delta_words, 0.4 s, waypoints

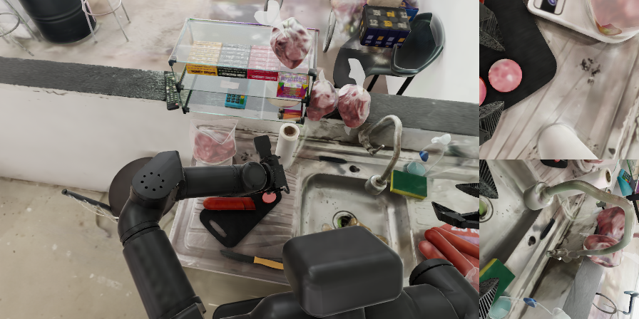R 550 732 320, -41 60 69, 86 -1 51, 95. L 73 933 443, -8 94 33, 97 0 23, 65. Camera 977, 0 86 50, 100 0 0

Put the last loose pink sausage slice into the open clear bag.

L left 1 down 30 ccw 1 close 5
